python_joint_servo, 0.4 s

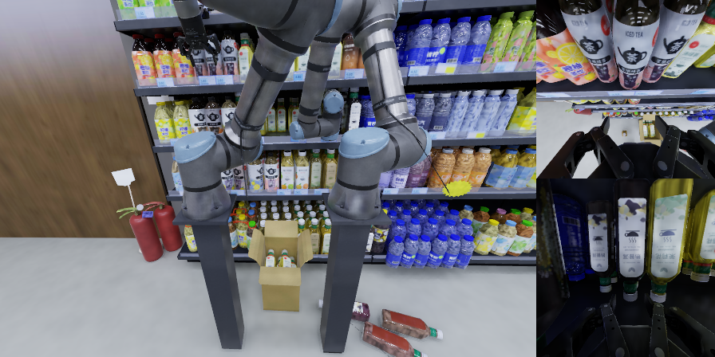R joints -67 -118 -133 72 57 -181, 616 -272 162, 98 -18 2, 18 98 0, 58. L joints -44 -53 -110 -86 69 42, 376 287 310, 49 -1 -87, -1 -100 0, 88. Camera -561 -11 256, 90 6 -43, 5 -100 -4
right.servo_j([-1.164, -2.054, -2.319, 1.258, 0.987, -3.163])
right.gripper.move(0.058)
left.servo_j([-0.771, -0.921, -1.912, -1.504, 1.205, 0.738])
left.gripper.move(0.088)

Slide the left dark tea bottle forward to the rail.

right.servo_j([-1.191, -2.072, -2.271, 1.225, 1.017, -3.162])
